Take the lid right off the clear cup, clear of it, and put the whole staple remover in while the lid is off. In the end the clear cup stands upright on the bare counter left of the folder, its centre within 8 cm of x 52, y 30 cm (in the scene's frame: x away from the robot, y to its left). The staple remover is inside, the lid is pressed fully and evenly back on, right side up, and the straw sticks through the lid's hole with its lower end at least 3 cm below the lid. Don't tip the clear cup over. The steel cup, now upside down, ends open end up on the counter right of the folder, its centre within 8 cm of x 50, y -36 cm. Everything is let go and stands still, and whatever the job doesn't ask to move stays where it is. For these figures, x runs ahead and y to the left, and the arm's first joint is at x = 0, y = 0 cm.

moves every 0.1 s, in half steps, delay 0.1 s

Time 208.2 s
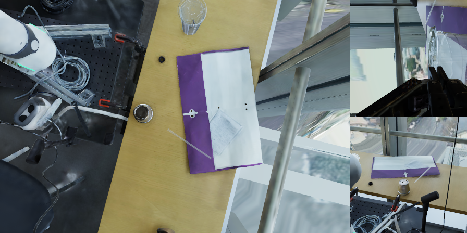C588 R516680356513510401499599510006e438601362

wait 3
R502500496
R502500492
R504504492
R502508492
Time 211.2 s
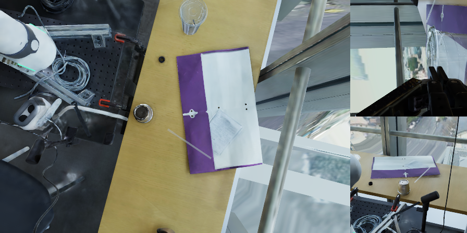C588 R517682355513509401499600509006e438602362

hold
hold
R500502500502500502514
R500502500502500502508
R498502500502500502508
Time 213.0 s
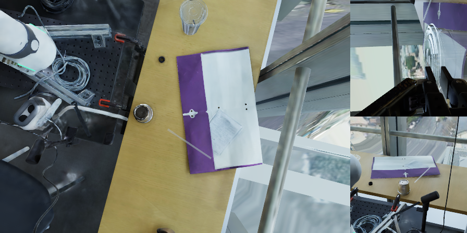C588 R517683356514511402499599511014e438602362

R491488534
R493472526514504503536
R495458516530504505536
R498444502548504508532
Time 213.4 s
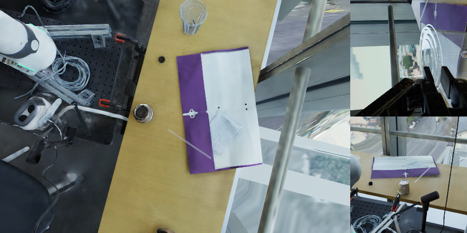C588 R516683360513519403498598519032e438597359

R502434488564500509523
R499434474570498511514
R493440466572496511500
R486458461570496511500
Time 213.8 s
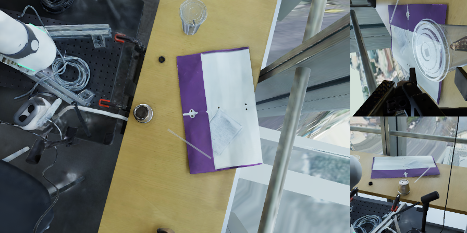C588 R519677358509553416495585553050e436581347

R480474459568494511500
R478490459568494511500
R478498461568494509500
R480502461568494509500
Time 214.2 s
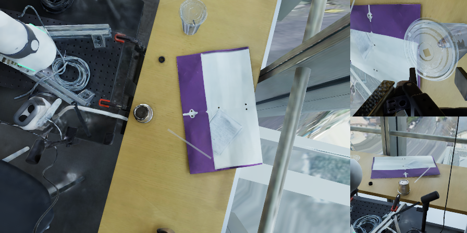C588 R520677354506581441492559580050e431566331

R482502463566494509500
R481500465566494509500
R483500467566494507500
R485498471564494507500
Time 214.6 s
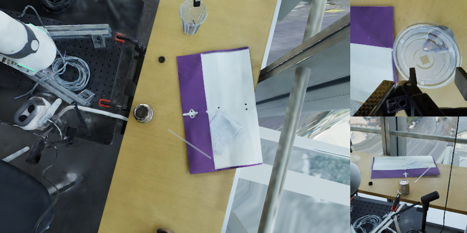C588 R519679350502595470490530595050e426560319

R487498471560494507500
R487496479544494504500
R489496488530494501500
R490494500516494501500
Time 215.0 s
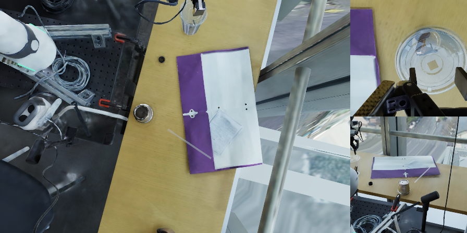C588 R519680345499600497490503599050e422557310

R490490508506492498500
R492488510502494498500
R492488508500494498500
R494488502
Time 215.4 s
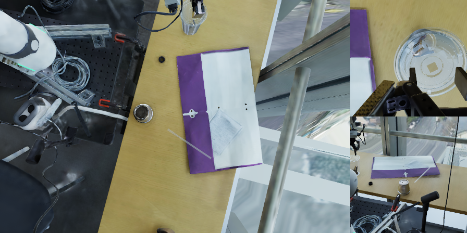C588 R518681346499600500489500599050e422557308

R494488498
R494486498
R494486498
R494486498
R494488498
R494488498
R496490498
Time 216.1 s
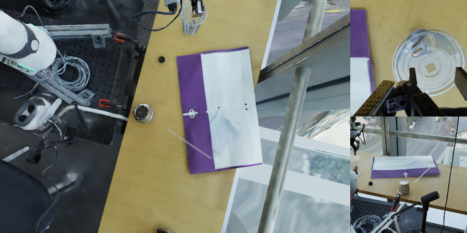C588 R518680346499600500489500599050e421556309

R496490498
R496492498
R496492498
R496492498
R498492498
R498492498
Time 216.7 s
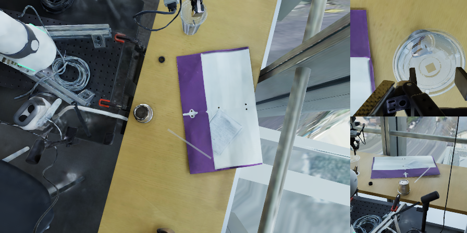C588 R518680346500600500488500599050e421556309

R498494498
R498496498
R498496498
R498496498
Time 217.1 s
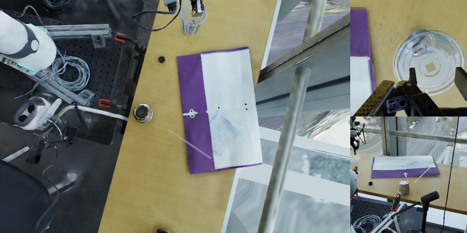C588 R518679346500600500488500599050e421556309

hold
hold
hold
hold
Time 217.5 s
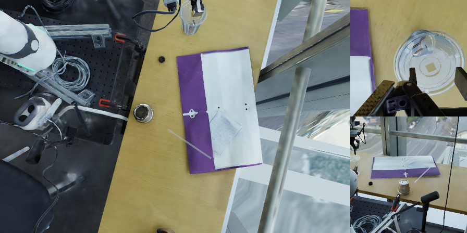C588 R518679346500600500487500599050e420556309

hold
R500506500
R502512502
R502514502
R504518502
R506522500
R508524500
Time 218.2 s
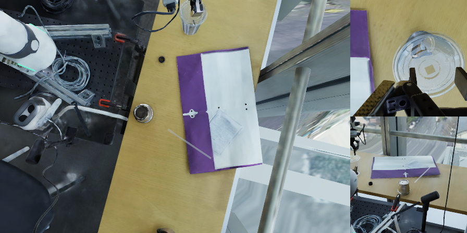C588 R517680346500600500487500599050e420556309

R508528500
R510530500
R512530502
R512530502
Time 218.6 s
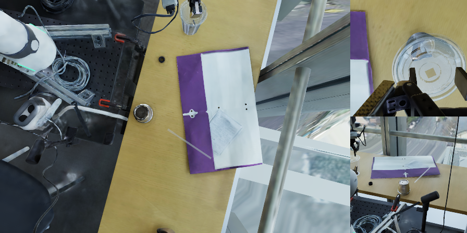C588 R517682346500600501487499599050e421556309

R512530502
R512530502
R512530501
R512530501
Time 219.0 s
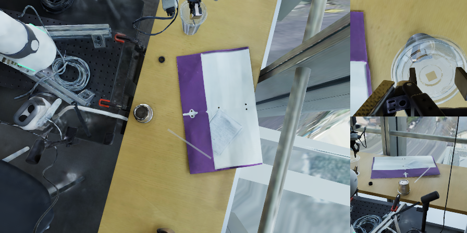C588 R517684346500600501487498599050e422557308

R512530501
R512530502
R500500500500500500500
hold
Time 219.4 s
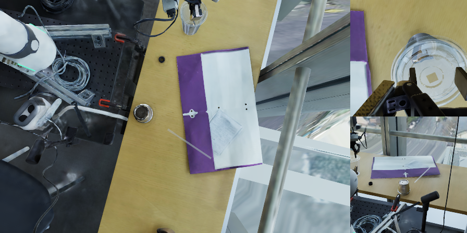C588 R517685346500600501486499599050e422557308

hold
hold
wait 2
R500482500
R500462500
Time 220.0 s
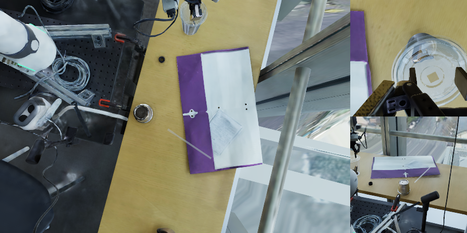C588 R517684346500600502487498599050e422557308

R495438482500504504539
R486418463500508508539
R469428423501518516536
R458444392505528524526
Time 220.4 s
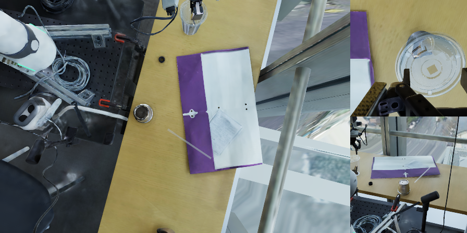C588 R516676342498600504491496599073e418554308

R449466368507534528516
R446484360509538530507
R444492358511538532500
R446494362511538532500
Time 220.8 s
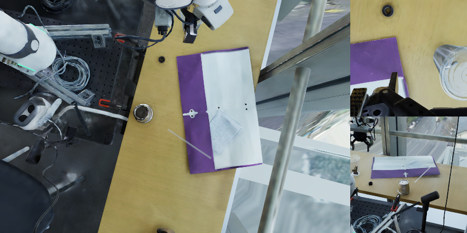C588 R509672322486599510510492599089e412551304

R448490364511538532500
R454488366511538532500
R456486366513538533500
R460488366513540535500
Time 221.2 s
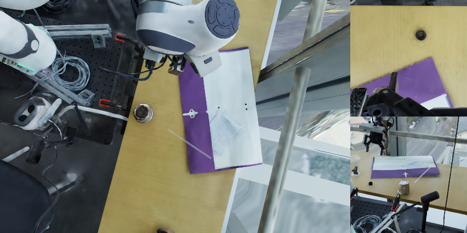C588 R500671300475595518531490594089e411552298

R462492366515540535500
R466498366515540535500
R468500367515542535500
R468502365515542535500
